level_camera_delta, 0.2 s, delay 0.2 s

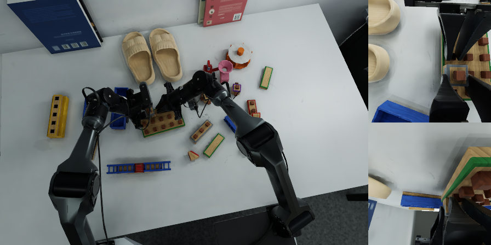R -85 883 320, -70 68 -21, 30 1 -95, 13. L -132 870 305, 46 88 13, 29 -1 -96, 31. Camera 930, 0 96 29, 100 0 0

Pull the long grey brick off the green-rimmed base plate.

R502503500500500499487 L501498501500500500487
